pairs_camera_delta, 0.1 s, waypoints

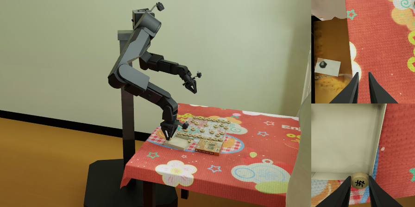R 71 180 1706, -3 94 33, -48 28 -83, 27. L 273 -83 2227, 50 86 5, -44 30 -84, 16. Base. Camera 797, 0 -94 -34

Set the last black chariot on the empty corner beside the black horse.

R: position x=+28 y=-34 z=+52 rotation rx=+1.2 ry=-1.1 rz=-2.3 grip=-4 | L: position x=+0 y=+0 z=+0 rotation rx=+0.4 ry=+0.0 rz=+0.1 | base forward=+0 left=+0 turn_left=+0.0
